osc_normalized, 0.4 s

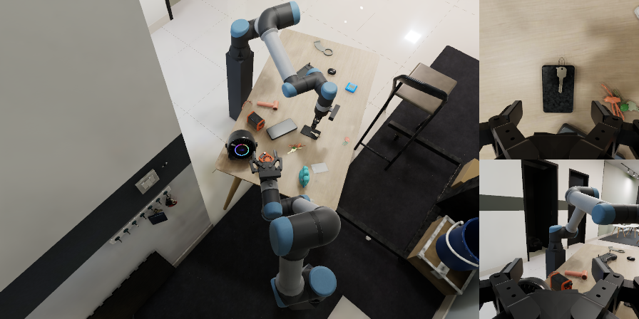R -101 -188 316, 13 99 -1, 99 -13 0, 85. L 273 30 117, 0 1 -100, -68 -73 -1, 84. Camera -354 -812 1562, 10 44 -89, 97 -22 -1

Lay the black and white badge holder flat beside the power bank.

[0.000, 0.000, 0.000, 0.000, 0.000, 0.000, -1.00, -0.004, 0.000, -0.001, 0.000, 0.000, 0.000, -0.99]
